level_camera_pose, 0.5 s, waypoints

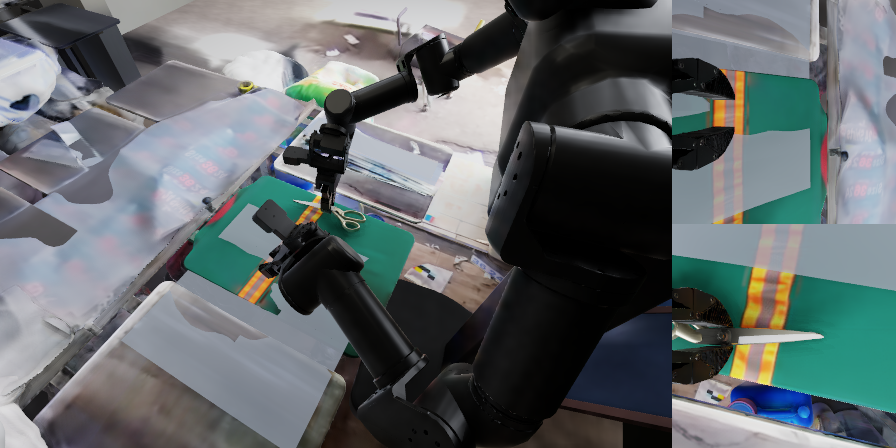R -20 777 663, -3 100 0, 29 1 96, 20. L -157 693 414, -56 76 32, 48 -1 88, 31. Camera 799, 0 79 61, 100 -1 0
R495694416497600500529501596020 L461673354444576532548499588031

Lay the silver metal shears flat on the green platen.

R495697416498600500528500596045 L461673354444576532548499588032
